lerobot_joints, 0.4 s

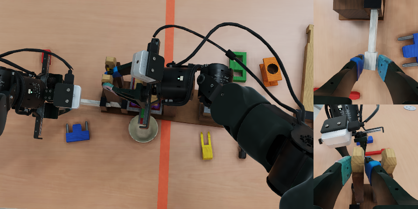R joints 44 7 -73 36 16 41 35, 315 97 155, 10 97 -22, 100 -10 1, 14. L joints -39 -36 63 35 29 -39 -37, 312 191 39, 16 -51 -85, -97 8 -22, 16. Camera 44 4 914, 29 1 -96, 3 -100 0
{"right_j1.pos": 43.7, "right_j2.pos": 7.3, "right_j3.pos": -72.7, "right_j4.pos": 35.6, "right_j5.pos": 15.7, "right_j6.pos": 40.9, "right_j7.pos": 35.0, "right_grip.pos": 15, "left_j1.pos": -38.7, "left_j2.pos": -35.6, "left_j3.pos": 63.1, "left_j4.pos": 35.2, "left_j5.pos": 29.0, "left_j6.pos": -39.2, "left_j7.pos": -37.2, "left_grip.pos": 17}

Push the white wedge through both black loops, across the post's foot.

{"right_j1.pos": 43.7, "right_j2.pos": 7.3, "right_j3.pos": -72.7, "right_j4.pos": 35.6, "right_j5.pos": 15.7, "right_j6.pos": 40.9, "right_j7.pos": 35.0, "right_grip.pos": 0, "left_j1.pos": -39.1, "left_j2.pos": -35.7, "left_j3.pos": 65.7, "left_j4.pos": 36.8, "left_j5.pos": 24.9, "left_j6.pos": -39.1, "left_j7.pos": -34.7, "left_grip.pos": 15}
